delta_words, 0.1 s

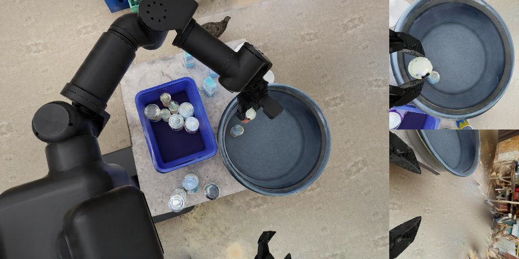R 363 908 -334, 68 59 42, 53 -1 -85, 95. L 233 883 172, 20 94 -28, -81 0 -59, 49. Camera 1113, 1 99 12, 100 -1 0

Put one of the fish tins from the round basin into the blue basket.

L left 29 up 16 near 10 cw 2 close 45
